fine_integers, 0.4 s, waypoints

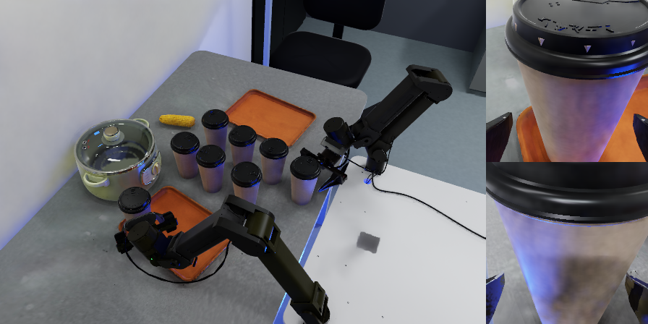R 164 -91 63, 31 88 -36, 94 -34 -2, 87. L 539 271 77, 76 -55 -35, -58 -81 2, 88. Camera -51 839 1111, 30 -63 -72, -90 -43 0
16357,-9111,6319,-17740,-12338,-11950,8694,53913,27100,7726,22174,-6994,15224,8794

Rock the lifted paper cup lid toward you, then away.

17515,-7490,5681,-17745,-12116,-12400,8819,50995,28863,12907,22099,-7092,15166,8820
